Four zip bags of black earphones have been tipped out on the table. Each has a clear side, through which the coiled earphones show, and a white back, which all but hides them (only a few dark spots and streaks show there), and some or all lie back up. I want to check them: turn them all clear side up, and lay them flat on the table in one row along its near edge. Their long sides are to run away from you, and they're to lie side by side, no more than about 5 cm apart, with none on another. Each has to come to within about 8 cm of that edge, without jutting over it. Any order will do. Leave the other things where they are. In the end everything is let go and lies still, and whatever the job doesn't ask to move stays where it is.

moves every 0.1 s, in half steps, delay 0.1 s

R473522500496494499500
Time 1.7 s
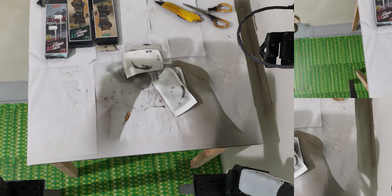C571 R583634328496588547600500507098 L404635322496590543600503503098

R446544502491490497500
R409576500481478494500
R394586499477474489500
R390594501473470488500
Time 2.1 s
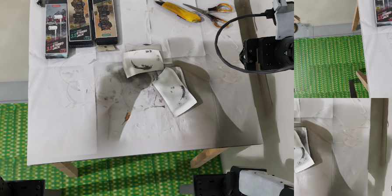C571 R569645328492593537598500522098 L404635322496590543600503503098

R393602507467468486500
R394612508464464483500
R393614507464462483500
R397616502465464484500
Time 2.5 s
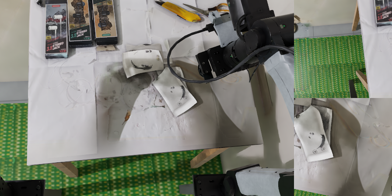C571 R549663329492598516590500544098 L404635322496590543600503503098

R400616502467466486500
R422610498473472488500
R441598499480478492500
R469556498490488496500
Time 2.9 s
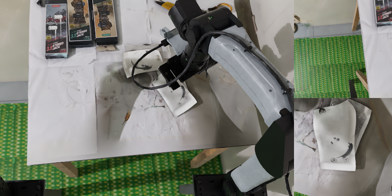C571 R534682330498600500581502558098 L404635322496590543600503503098

R487526496496494499500
R496508493
R500504492
R501502487494496497500
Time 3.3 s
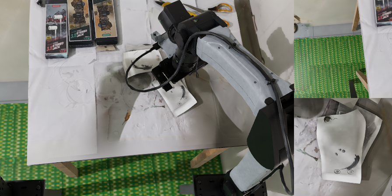C571 R532685331498600500581502559098 L404635322496590543600503503098

R502502486494496497500
R501502487494496497500
R502502489494498497500
R504502490
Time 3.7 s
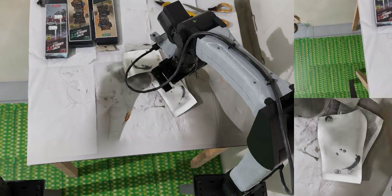C571 R532685330498600499580502560098 L404635322496590543600503503098

R503502494
hold
hold
hold
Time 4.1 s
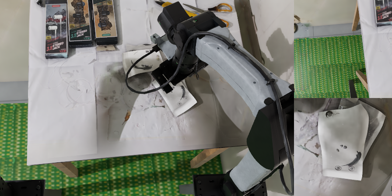C571 R533685329499600498580502560098 L404635322496590543600503503098

hold
hold
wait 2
R504516490508500500500
R508532480515500498500
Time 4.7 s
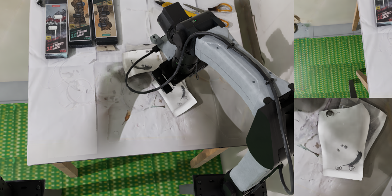C571 R533686329499600497580502560098 L404635322496590543600503503098

R513554474530502495500
R512552487544504494500
R505526513545506498500
R498522531540508501500
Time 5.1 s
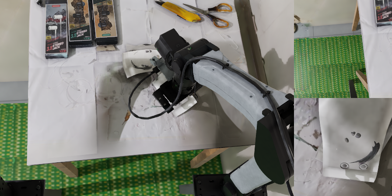C571 R536698319505600502577495563098 L404635322496590543600503503098

R497520541534510504500
R502528530527508503500
R502522524521508503500
R499514524519506504500
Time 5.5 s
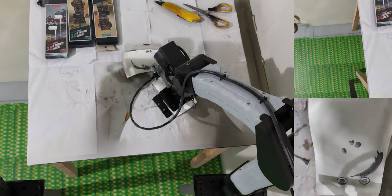C571 R536703320504599510578490561098 L404635322496590543600503503098

R498510526517506502500
R501512523513506501500
R503514517511506500500
R506514514510506498500
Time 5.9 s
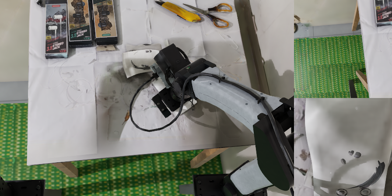C571 R535705322502599514579490561098 L404635322496590543600503503098

R508516512508506497500
R506516514507506498500
R508514512507506498500
R509510511507506498495
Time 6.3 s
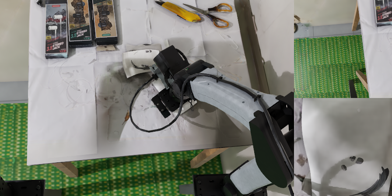C571 R535707323502599515579489561098 L404635322496590543600503503098

R507506510507506498495
R507504510507506498493
R507502510507506498493
R509502508506506497493
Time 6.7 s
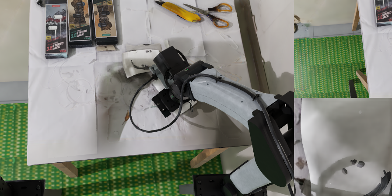C571 R535708323502599515579489561089 L404635322496590543600503503098

R509502508506506497493
R507502507504504498493
R506502505504504498493
R504500504503502500493
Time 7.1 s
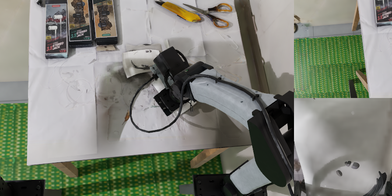C571 R536708323503599516579487559079 L404635322496590543600503503098

R502498504501502499493
R501498501500500500493
R500498500500500500493
R499498501500500500493
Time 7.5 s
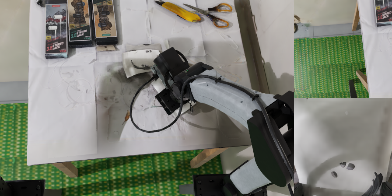C571 R536708323504598517580487559072 L404635322496590543600503503098

R499498501500500500493
R499498501500500500495
R499498501501500501506
R497498503
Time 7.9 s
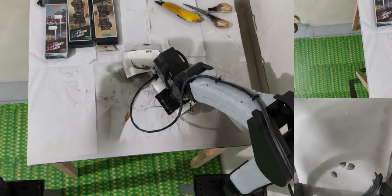C571 R536708323504598517580487559071 L404635322496590543600503503098

R497498503
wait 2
R497476500 L524512503498502490500
R497454500 L548524507495504482500
R483418501495502514500 L578538507492508465500
R472386501491506530500 L599544511491510451500
R462384494483510547500 L604544512489510441500
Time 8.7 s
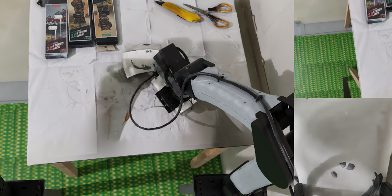C571 R534700325500599516581490558071 L412640322507592539600492500098

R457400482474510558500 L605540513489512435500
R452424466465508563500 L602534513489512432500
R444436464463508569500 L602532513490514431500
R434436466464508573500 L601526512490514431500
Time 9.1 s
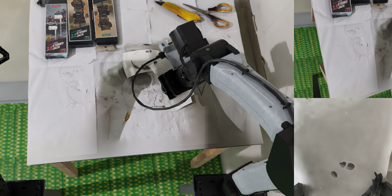C571 R531689326475597507585518550068 L425648324535588532593464497098

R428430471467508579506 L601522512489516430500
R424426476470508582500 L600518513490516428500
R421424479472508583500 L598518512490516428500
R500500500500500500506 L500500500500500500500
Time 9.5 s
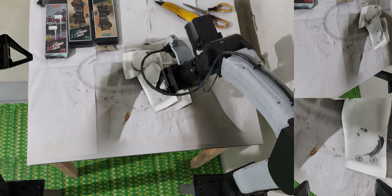C571 R524683324445584495577552538065 L438655326562575523577437496098

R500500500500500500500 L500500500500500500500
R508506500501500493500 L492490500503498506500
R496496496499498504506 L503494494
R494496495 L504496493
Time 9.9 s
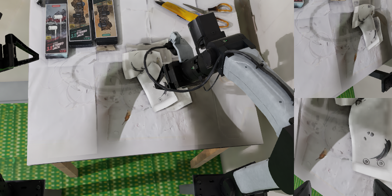C571 R524683325446584497578551537060 L438656327562575523578438495098

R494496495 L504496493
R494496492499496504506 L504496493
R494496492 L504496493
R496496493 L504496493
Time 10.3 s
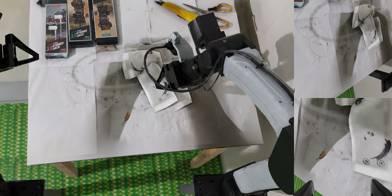C571 R524683325446584497578551537054 L438656327562575523578438495098

R494496495499496504506 L504496493
R494496495 L503496494
R496498496 L503496494
R497498497500498500506 L504496496
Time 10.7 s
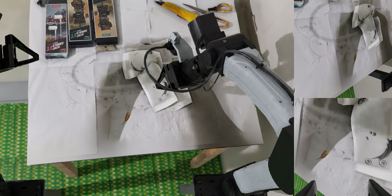C571 R524683324445584496577552537051 L438656326562575524578437495098

L503498497
hold
R501500501500500500506
hold
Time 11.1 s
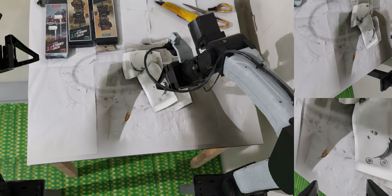C571 R524683324445584496577552537046 L439655326562575523577437495098

hold
R499500501500500500506
hold
hold
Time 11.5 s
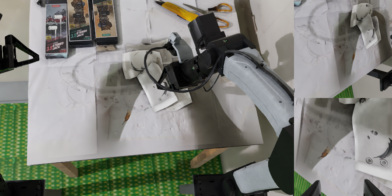C571 R524683324445584496577552538041 L439655326563575523577437495098

R500498503500500500506
hold
hold
hold
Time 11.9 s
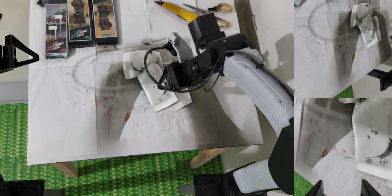C571 R524683324445584496577552537037 L439655326563575523577437495098

hold
hold
hold
hold
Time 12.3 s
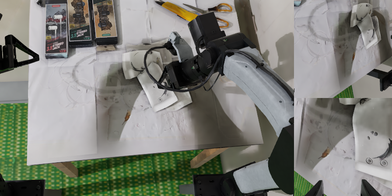C571 R524682324445584496577552538037 L439655326563574523577437495098

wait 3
R495494509502498489540
R491488519503496476540
R487486529504492457540
R491492530506492443521
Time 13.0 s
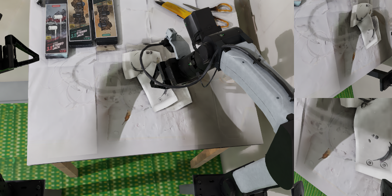C571 R520679328451587496578546542085 L439655326563574523577437495098

R502512524503492432511
R515528516503494426500
R527544509502498431500
R533548503503500435500
